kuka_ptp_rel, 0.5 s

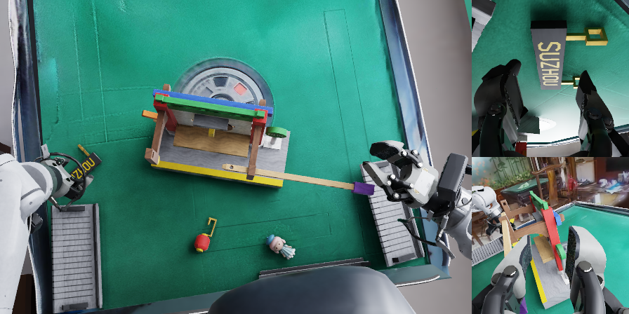R joints 44 13 -79 -117 -35 -27 -41, 338 -215 290, 62 77 17, 78 -58 -21, 35. L joints 68 -44 -67 -85 -126 41 60, 420 362 32, 21 -17 -96, 80 59 8, 51. Camera 216 33 1147, 17 -2 -98, -13 -99 0

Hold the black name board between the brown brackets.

R: GRIP(35.0)
L: PTP_REL {A1 -1.94, A2 0.20, A3 3.89, A4 2.61, A5 1.08, A6 -1.09, A7 -3.38}
L: GRIP(49.7)
